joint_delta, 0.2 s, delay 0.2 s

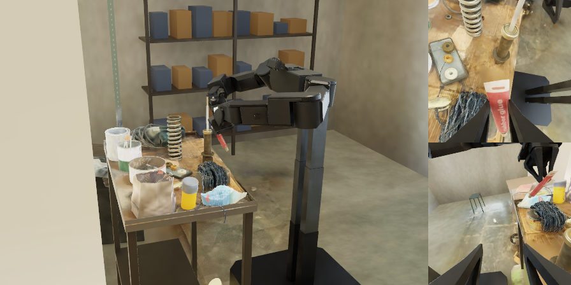R joints -49 60 67 -121 -76 30 15, 278 -67 190, -1 98 -20, 99 -2 -16, 49. L joints 95 -52 -101 99 98 -37 -44, 404 130 204, -2 -70 -72, -98 -15 16, 21. Camera 975 1695 767, -31 -89 -34, -94 33 0

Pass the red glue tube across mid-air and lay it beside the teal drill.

R500500500500500500500501 L358443560626391511800486
